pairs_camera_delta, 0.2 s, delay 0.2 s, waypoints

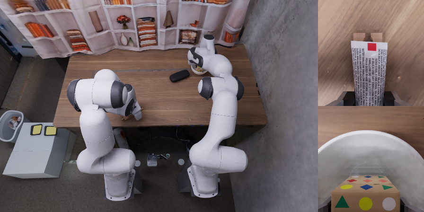R 316 -303 1484, -1 49 87, 100 -3 2, 56. L -183 35 1338, 0 49 87, 58 71 -40, 30. Camera 1239, 1 -46 -89

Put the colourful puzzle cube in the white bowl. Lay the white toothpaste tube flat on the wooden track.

R: position x=+0 y=-4 z=+15 rotation rx=+1.5 ry=+0.2 rz=-0.1 grip=-5 | L: position x=+2 y=+2 z=+8 rotation rx=+1.6 ry=-0.4 rz=-0.6 grip=-4
